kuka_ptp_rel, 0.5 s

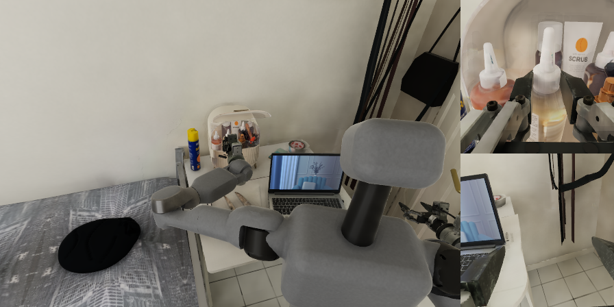R joints -98 65 73 133 39 -35 -25, 416 -338 215, 92 25 -29, 25 -97 -3, 88. L joints 12 -24 33 -103 -73 -6 -55, 667 451 249, 92 37 -9, 38 -93 0, 25. Camera -441 213 1046, 77 16 -62, 20 -98 0

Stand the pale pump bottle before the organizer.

L: PTP_REL {A1 1.72, A2 -0.70, A3 1.36, A4 -1.69, A5 9.92, A6 -6.47, A7 -4.67}
L: GRIP(14.1)
